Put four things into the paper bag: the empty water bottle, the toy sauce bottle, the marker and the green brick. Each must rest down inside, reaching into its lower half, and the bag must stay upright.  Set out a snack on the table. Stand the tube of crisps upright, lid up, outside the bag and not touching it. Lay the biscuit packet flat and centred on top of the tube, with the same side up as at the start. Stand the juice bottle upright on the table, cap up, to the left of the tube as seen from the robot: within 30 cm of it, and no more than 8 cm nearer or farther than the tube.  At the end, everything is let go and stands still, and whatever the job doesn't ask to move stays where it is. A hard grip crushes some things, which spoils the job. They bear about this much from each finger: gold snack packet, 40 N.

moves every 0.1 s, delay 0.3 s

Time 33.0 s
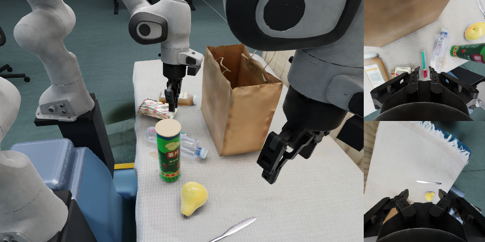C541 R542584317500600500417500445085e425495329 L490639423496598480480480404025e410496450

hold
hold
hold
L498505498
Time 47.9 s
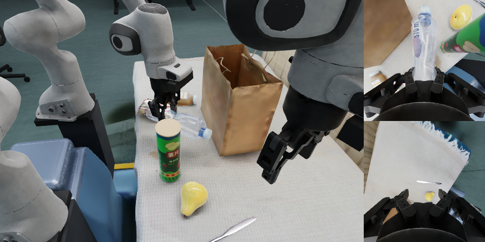C541 R542585317500600500417500445085e425495329 L490625408508600495439501421053e401494451

L522438515503518502490
L523437515503517502490
L527444517503517502490
L530452518502516502490
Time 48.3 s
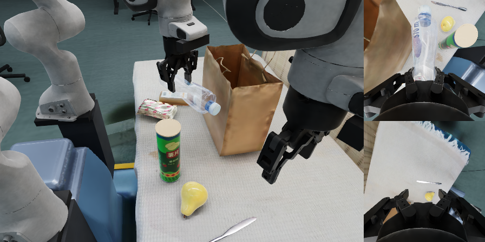C541 R542585317500600500417500445085e425495329 L501595414504600496418501443053e394493458

L538466521502514502490
L544474523502513502490
L552486528502512502490
L555494530501511502490
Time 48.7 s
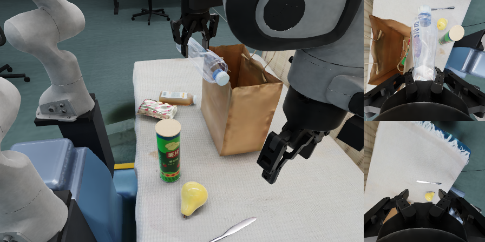C541 R542585317500600500417500445085e425495329 L515577422502600498407501464053e400494456

L550501526501508502490
L543501522501507501490
L528499513501505501490
L517498510
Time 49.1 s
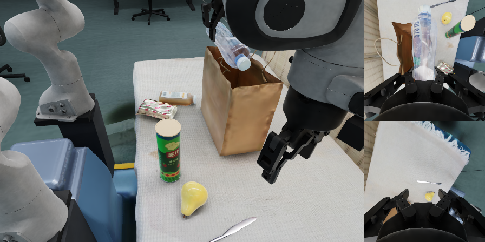C541 R542585317500600500417500445085e425495329 L536575433501600500402501479053e415498449

L506499504
L501498502
L499499501
hold
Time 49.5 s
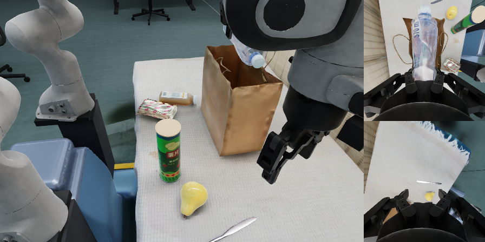C541 R542585317500600500417500445085e425495329 L543575436500600500402500482053e422501446

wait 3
L499505501
L499511501
L500526500
L501536500
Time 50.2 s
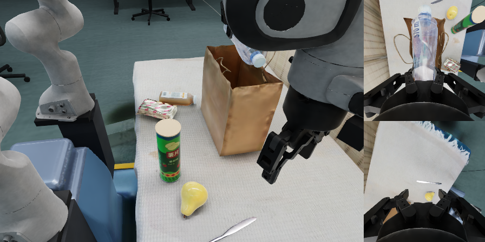C541 R542585317500600500417500445085e425495329 L543576437499600500402499482053e423501446

L501548500
L501551500
L501552499
L501551499
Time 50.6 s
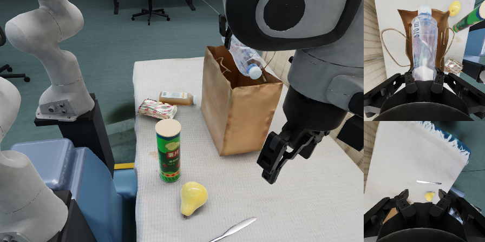C541 R542585317500600500417500445085e425495329 L543589437499600501402499482053e425502445

L501551499
L501552500
L501551499
L501551499
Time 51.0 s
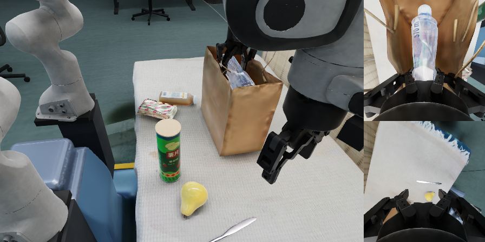C541 R542585317500600500417500445085e425495329 L542611437499600501402499482053e431506442

L501544499
L501538500
L501521500
L501511499
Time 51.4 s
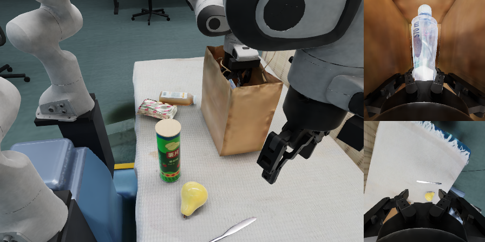C541 R542585317500600500417500445085e425495329 L542635437499600501402499482053e438512439

L501503499499500499514
L500502499499500500508
L500502500500500500508
hold
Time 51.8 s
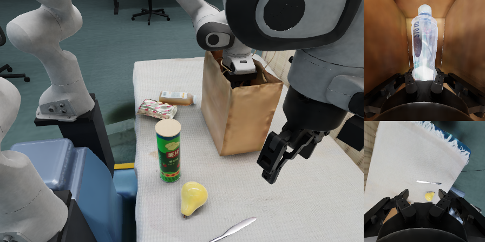C541 R542585317500600500417500445085e425495329 L543639437500600500402500481053e441514438

hold
hold
hold
hold
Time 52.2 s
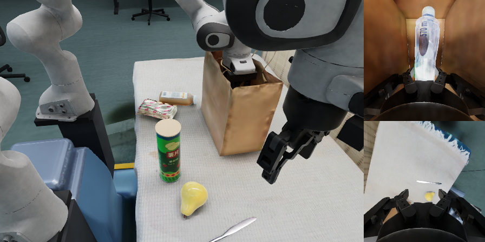C541 R542585317500600500417500445085e425495329 L543639437500600500402500482061e441514439

hold
hold
hold
hold
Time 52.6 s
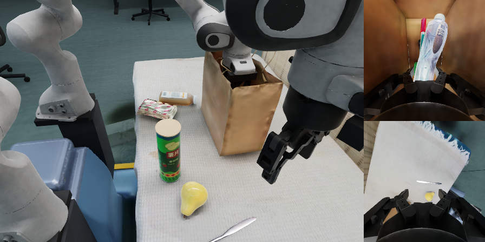C541 R542585317500600500417500445085e425495329 L543639437500600500402500481061e442515438

L500494500
L500487500
L499469500
L498456501
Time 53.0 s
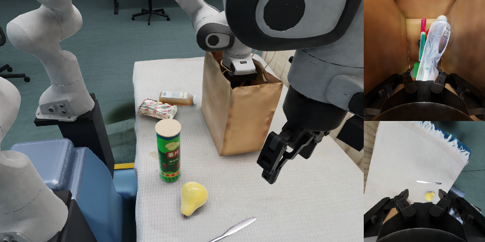C541 R542585317500600500417500445085e425495329 L543638437500600500402500481061e440513439

L498444501
L497442501
L498441500
L498442501
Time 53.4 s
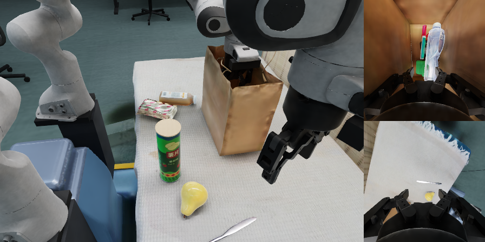C541 R542585317500600500417500445085e425495329 L543622437500600500402500481061e435509441

L497442501
L496444501
L484452503500496501500
L474461506500493501500
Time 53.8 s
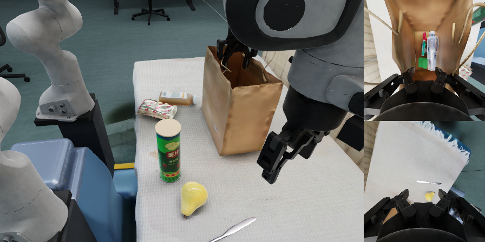C541 R542585317500600500417500445085e425495329 L543597437500600500402500481061e426503445

L456478511500489500500
L446489513500485500500
L439507513500483500500
L443516512500483499500
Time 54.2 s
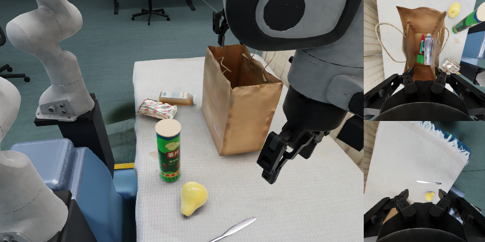C541 R542585317500600500417500445085e425495329 L534580439500600500404500471061e414498451

L448531509500483499519
L452538507500482500519
L458548506500482500516
L462554505500482499507
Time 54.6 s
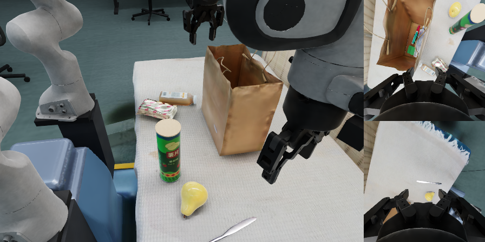C541 R542585317500600500417500445085e425495329 L508588445499600500417500444068e394493460

L463558503500482499500
L463559503500482499500
L464557503500483499500
L465557503500483499500
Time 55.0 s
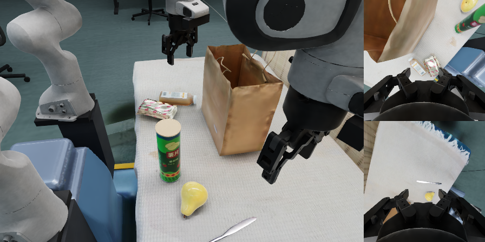C541 R542585317500600500417500445085e425495329 L491611447499600500436500423080e388493462

L470550503500485500500
L475543502500487500500
L485526502500492499500
L490516500500495499500
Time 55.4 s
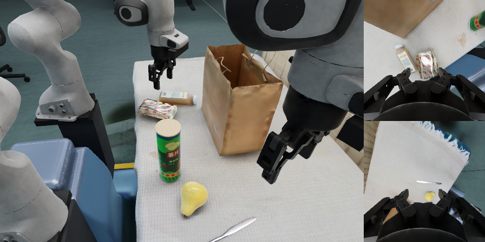C541 R542585317500600500417500445085e425495329 L478631449499600500455500411080e390493461

L496505500
L498502500
hold
hold
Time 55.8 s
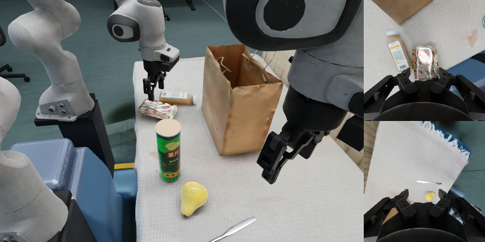C541 R542585317500600500417500445085e425495329 L474639449500600500463500407080e395493459

L499506501
L500511500
L500525500
L501533499499499500500
L501536500
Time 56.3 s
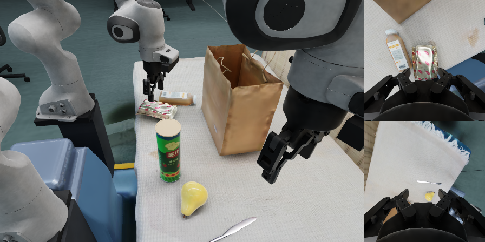C541 R542585317500600500417500445085e425495329 L474642449500600501463501407080e401494457

L502533499500499500500
L502520499
L502511499
L502502501499500499460
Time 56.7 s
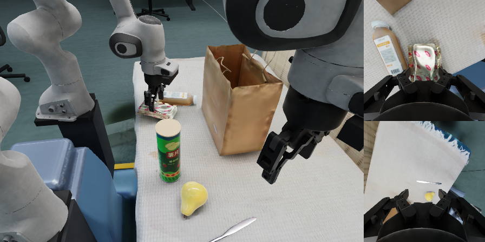C541 R542585317500600500417500445085e425495329 L473655450500600500465500407080e413497452

L500501501499500500460
L499501500500500500463
L500501500500500500471
L500501500500500500475
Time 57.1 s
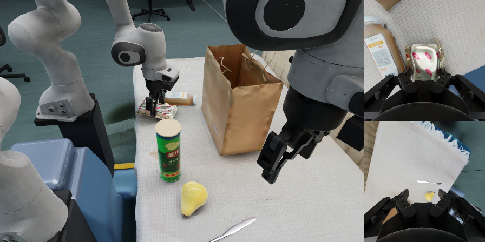C541 R542585317500600500417500445085e425495329 L474658449500600500465500406069e419499449

L500501500500500500475
L500501500500500500475
L500494500
L500488500
L500471495
L500459492
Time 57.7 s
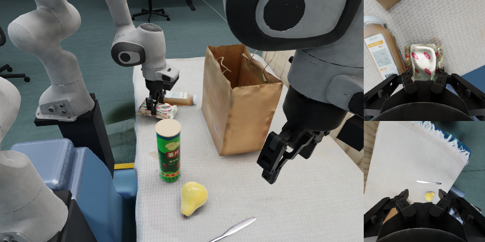C541 R542585317500600500417500445085e425495329 L474657449500600500465500406064e414497451

L503451475
L506452463
L510456447
L511459444
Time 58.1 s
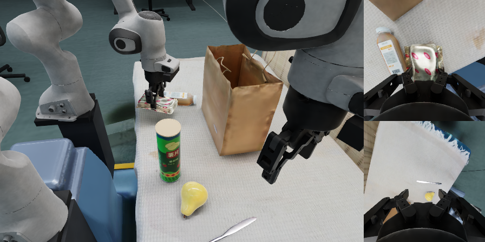C541 R542585317500600500417500445085e425495329 L475642445501600499465500406064e403494455

L511459445
L510458446
L511459445
L511462443
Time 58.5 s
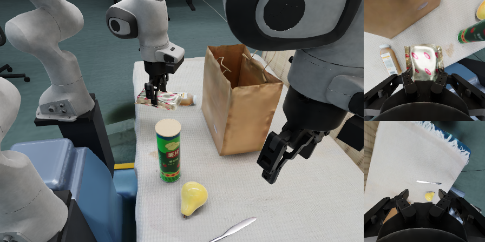C541 R542585317500600500417500445085e425495329 L480622419501600500465500406064e392493458

L512465441
L513467441
L513470440
L512473440
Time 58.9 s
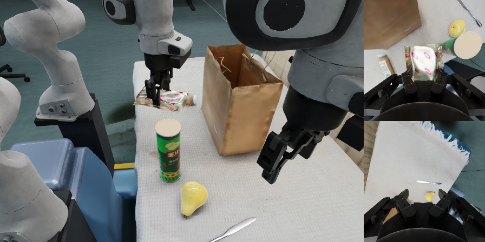C541 R542585317500600500417500445085e425495329 L485607395501600500465500406064e394493453

L509491457
L506505473
L502516492
L501515496
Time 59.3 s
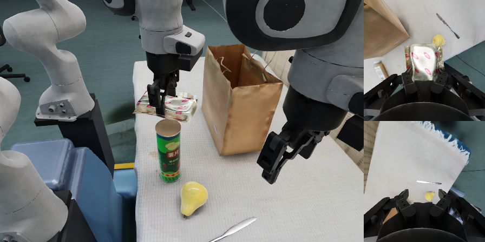C541 R542585317500600500417500445085e425495329 L489598374501600500465500407064e400494446

L499507500
hold
L500497499
L499498499
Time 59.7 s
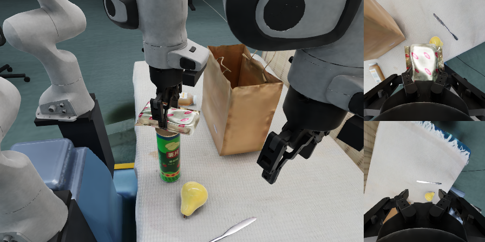C541 R542585317500600500417500445085e425495329 L490605373500600500465500406064e404495442

hold
hold
L499500500
L499502500
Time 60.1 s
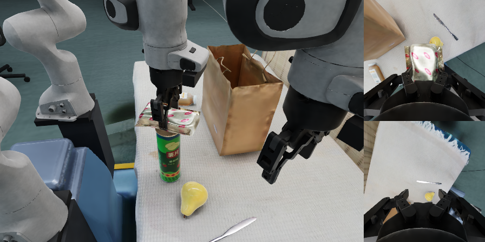C541 R542585317500600500417500445085e425495329 L490604372500600500465500406064e404495442

L499504501
L500506501
L500507501
L500507501
L500507501
L500500500
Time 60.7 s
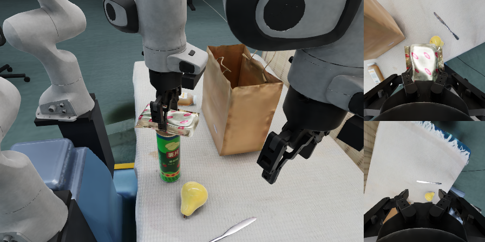C541 R542585317500600500417500445085e425495329 L490606373500600500465500406064e404495442

hold
hold
hold
hold
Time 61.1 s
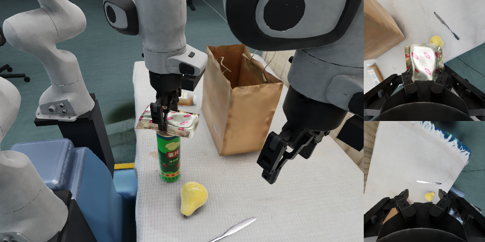C541 R542585317500600500417500445085e425495329 L490607373500600500465500406064e405495442

L500500500500500500521
L500499500500500500521
L500499500500500500521
L500500500500500500513
L499493500
L499487500
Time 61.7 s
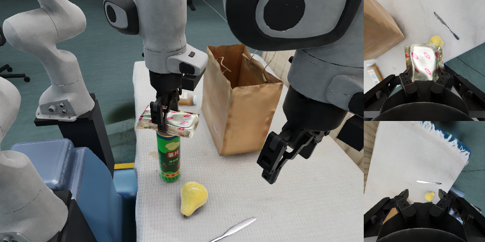C541 R542585317500600500417500445085e425495329 L490607373500600500465500406080e404495442

L499472504
L500464508
L500475531499498501500
L500493552498497502500
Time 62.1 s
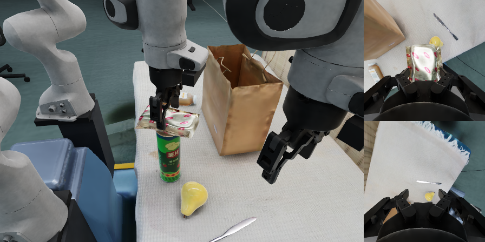C541 R542585317500600500417500445085e425495329 L490601373500600500465500406085e402495444

L499509568497497503500
L499509567497497502500
L499508566497497502500
L499509567497497502500
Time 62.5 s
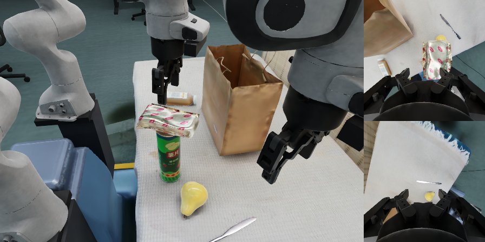C541 R542585317500600500417500445085e425495329 L490596396497600497469496405085e394493454

L500509568497497502500
L500508567497497502500
L500509567497497502500
L500509569498497502500
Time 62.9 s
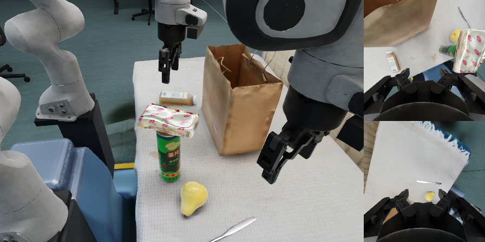C541 R542585317500600500417500445085e425495329 L490599421494600493474492404085e388493461

L502514563498497502500e503500499
L503518557498497503500e513499495
L508531546497496503500
L514537538497496502500
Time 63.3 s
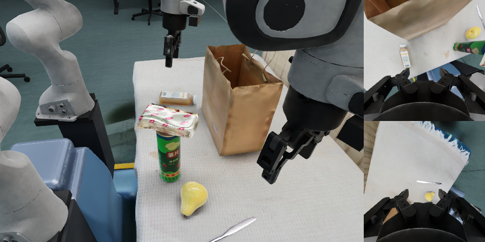C541 R542585317500600500417500445085e425495329 L490604453491599488480486403085e388493464

L518548527497497502493
L520554521498497502493
L520553513498497502500
L518547509498498502500
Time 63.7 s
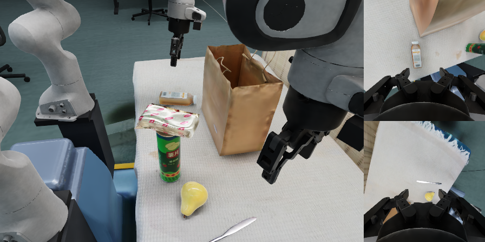C541 R542585317500600500417500445085e425495329 L494618467488598484486482403082e401495461

L513529505
L509517504499499500500
L504505500
hold
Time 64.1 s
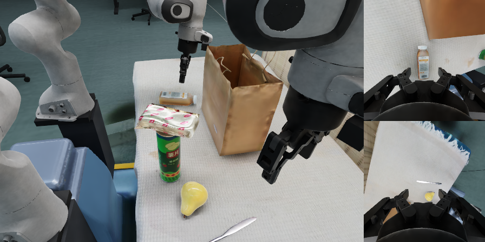C541 R542585317500600500417500445085e425495329 L501638472485597481490480403078e421500455

hold
hold
hold
hold
